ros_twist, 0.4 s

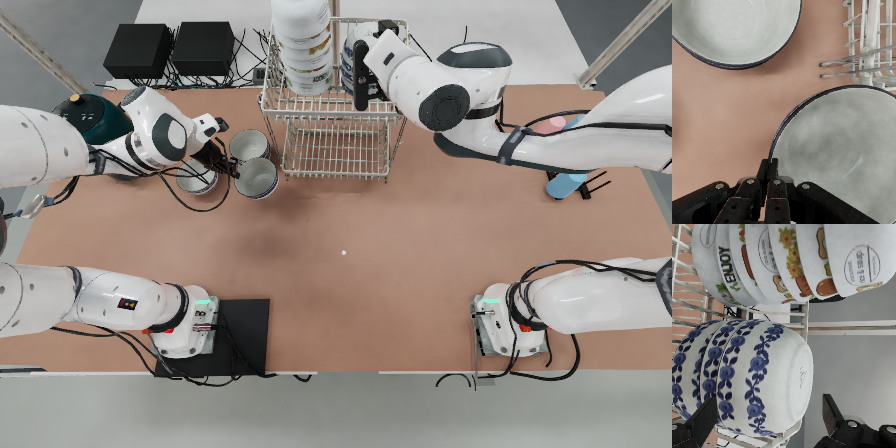R 554 -77 484, 89 18 -41, 41 6 91, 89. L 424 373 161, -1 -30 -95, -16 -94 30, 5. Camera -55 18 936, 36 1 -93, -1 -100 -2

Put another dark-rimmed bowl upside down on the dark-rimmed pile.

right_twist: {linear: {x: -0.067, y: -0.008, z: 0.081}, angular: {x: 0.22, y: 0.15, z: -0.16}}
right_gripper: {position: 0.090}
left_twist: {linear: {x: -0.044, y: -0.125, z: 0.105}, angular: {x: -0.40, y: -0.09, z: -0.01}}
left_gripper: {position: 0.000}
